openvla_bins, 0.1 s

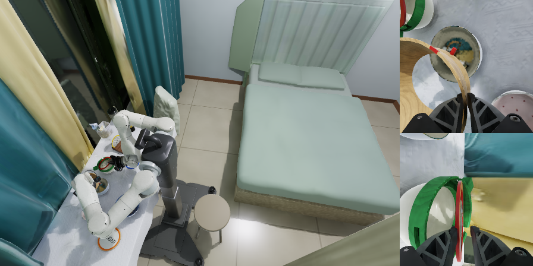R -695 224 1627, -90 15 42, -42 -62 -66, 16. L -733 383 1432, -21 42 88, 64 74 -20, 3. Camera 1519, 0 -63 -78

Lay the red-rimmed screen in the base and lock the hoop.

131 132 131 126 139 119 48 128 128 128 128 128 128 0
